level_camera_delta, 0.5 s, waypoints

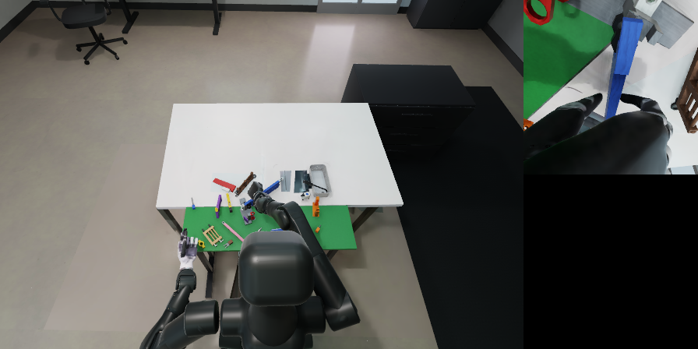R -5 1192 663, 33 90 30, -72 3 69, 21, tips 2 92 166, 2 133 185, -10 96 122, -27 101 119, -48 106 117. L -322 1079 432, 10 -70 71, -32 65 69, 20, tips -4 104 163, -3 145 171, 7 110 114, 24 113 115, 42 111 114. Camera 1249, 1 83 56, 100 -1 0

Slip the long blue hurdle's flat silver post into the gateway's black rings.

R499467505491495503506t500500500i500499500 L500500500500500500505
